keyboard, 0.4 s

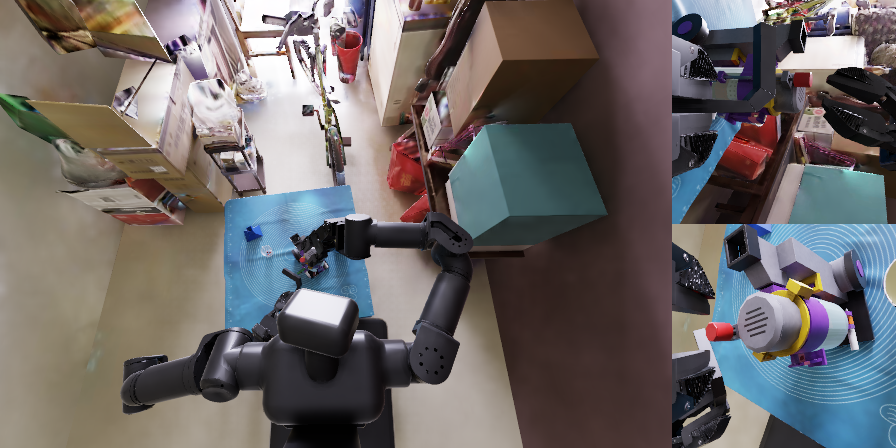R -115 1033 259, -47 87 -17, 38 2 -93, 32. L -173 1129 120, 53 23 82, 85 -4 -53, 12. Camera 1341, -1 94 35, 100 1 0

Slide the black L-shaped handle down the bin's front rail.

L> d41 r13 s16 i4 e4 l1 x12
